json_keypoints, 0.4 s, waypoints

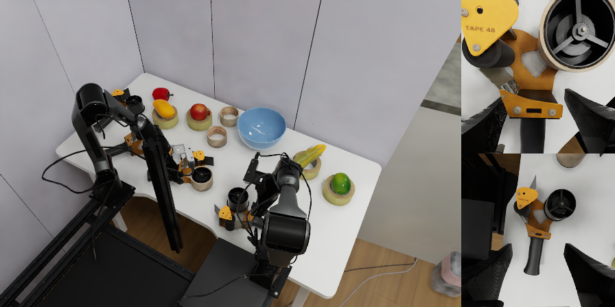R 145 -195 151, -3 31 -95, 99 11 0, 80. L 186 155 39, 17 -17 -97, -70 -71 1, 86. Camera -435 -399 1144, 56 30 -77, 48 -88 1
{"right": {"points": [148.8, -232.3, 264.7, 94.8, -200.2, 150.8, 194.7, -189.6, 150.7]}, "left": {"points": [165.7, 175.4, 155.5, 148.9, 116.8, 39.4, 222.8, 192.2, 38.7]}}

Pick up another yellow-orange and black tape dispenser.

{"right": {"points": [149.7, -231.5, 265.1, 94.7, -200.2, 151.4, 194.7, -189.7, 150.3]}, "left": {"points": [166.6, 175.4, 152.1, 149.7, 118.3, 35.4, 223.0, 193.6, 35.2]}}
